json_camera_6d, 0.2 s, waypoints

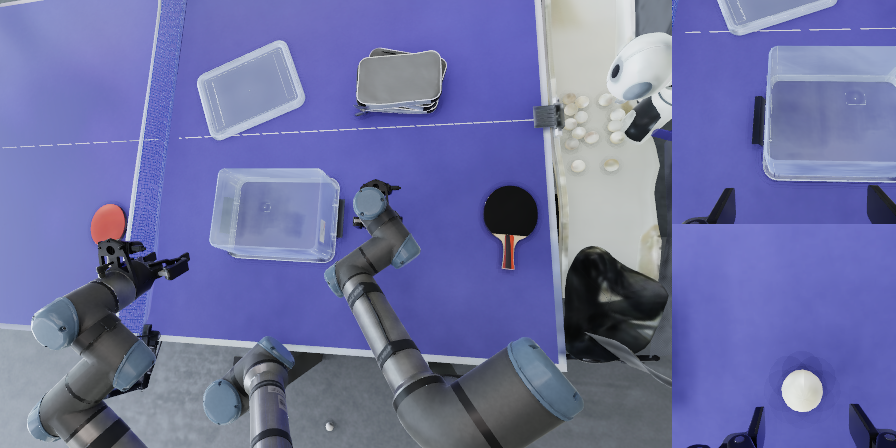R 135 9 1129, 20 19 96, 98 1 -20, 62. L -396 76 885, 20 -29 94, 98 1 -21, 88. Camera 1943, -20 -19 -96
{"right": {"position": [0.135, 0.009, 1.129], "rotation": [0.044, -0.982, 0.183, 0.979, 0.006, -0.202], "gripper": 0.062}, "left": {"position": [-0.396, 0.076, 0.885], "rotation": [-0.054, -0.956, -0.289, 0.979, 0.007, -0.205], "gripper": 0.088}}

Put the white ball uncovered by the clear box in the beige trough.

{"right": {"position": [0.139, 0.014, 1.146], "rotation": [0.044, -0.982, 0.183, 0.979, 0.006, -0.202], "gripper": 0.062}, "left": {"position": [-0.396, 0.076, 0.885], "rotation": [-0.054, -0.956, -0.289, 0.979, 0.007, -0.205], "gripper": 0.088}}
